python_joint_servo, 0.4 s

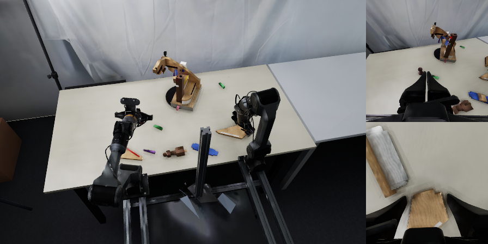R joints 6 98 -31 -26 29 98, 230 -327 15, 9 -24 -97, -94 -34 0, 94. L joints -17 41 -34 3 29 -3, 241 227 266, 83 -22 -51, -27 -96 -2, 0. Camera -560 166 1146, 62 -12 -78, -18 -98 0
right.servo_j([0.105, 1.715, -0.542, -0.447, 0.505, 1.708])
right.gripper.move(0.094)
left.servo_j([-0.301, 0.708, -0.590, 0.050, 0.511, -0.058])
left.gripper.move(0.000)

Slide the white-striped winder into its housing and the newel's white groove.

right.servo_j([0.099, 1.715, -0.531, -0.462, 0.495, 1.716])
